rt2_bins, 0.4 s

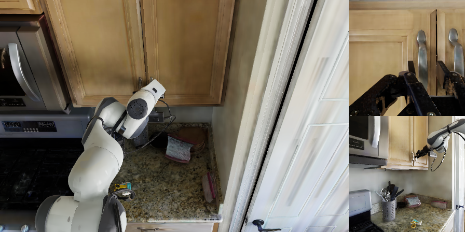R 738 -106 605, 91 -1 -43, 1 100 0, 36. Camera -247 -249 1290, 77 3 -64, 4 -100 0

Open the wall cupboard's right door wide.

0 129 128 127 128 128 128 152
